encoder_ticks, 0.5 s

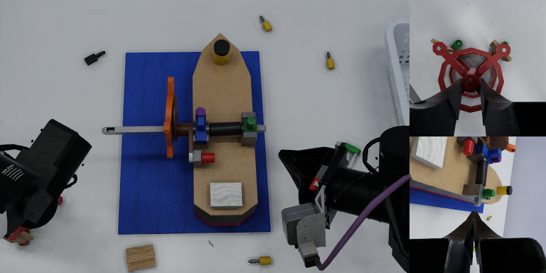R joints 20 57 29 -5 -43 -89, 256 -114 149, 33 85 -40, 54 18 83, 0. L joints -28 72 44 -59 -45 -84, 211 300 86, 37 61 -71, 84 -54 -3, 22. Camera 4 4 860, 37 0 -93, 2 -100 1
2279,2696,2378,1986,1557,1039,0,1727,2865,2545,1375,1532,1096,22

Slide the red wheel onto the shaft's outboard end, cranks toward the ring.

2279,2696,2378,1986,1557,1039,0,1735,2845,2646,1269,1545,1105,0
